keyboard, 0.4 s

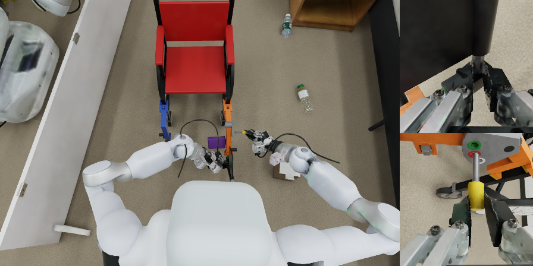R 218 1169 437, -63 51 59, -3 -77 63, 16. L 140 1275 299, 73 67 -14, -61 54 -59, 12. Camera 1440, 0 94 35, 100 0 0

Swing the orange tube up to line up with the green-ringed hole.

R> a8 s2 q1 l1 x16 L> r3 s3 k2 x12
